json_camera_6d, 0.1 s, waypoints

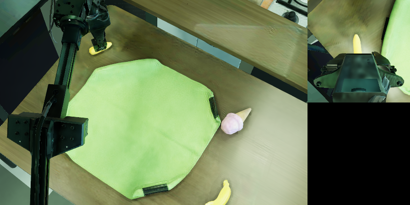R -123 -139 833, 2 36 93, 38 86 -34, 46. Camera 756, 0 -42 -91
{"arm": {"position": [-0.123, -0.139, 0.833], "rotation": [0.927, -0.355, 0.124, 0.376, 0.861, -0.343], "gripper": 0.046}}

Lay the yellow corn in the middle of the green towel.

{"arm": {"position": [-0.127, -0.138, 0.846], "rotation": [0.911, -0.386, 0.143, 0.411, 0.850, -0.329], "gripper": 0.046}}
